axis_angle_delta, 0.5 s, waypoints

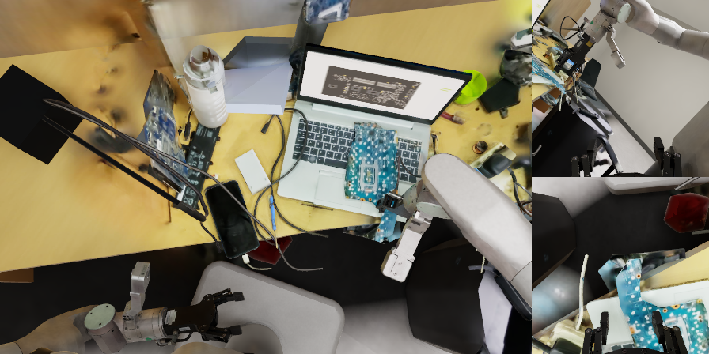R 411 -194 69, -1 0 -100, 10 100 0, 52. L 125 65 120, 42 -90 16, -71 -21 68, 70. Camera 189 24 1000, 23 7 -97, 30 -96 0

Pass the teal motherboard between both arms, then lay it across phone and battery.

right position: -0.1 0.1 -4.3; rotation: 0.09 -0.68 -0.73 0.3; gripper: 5.1
left position: 0.0 0.0 0.0
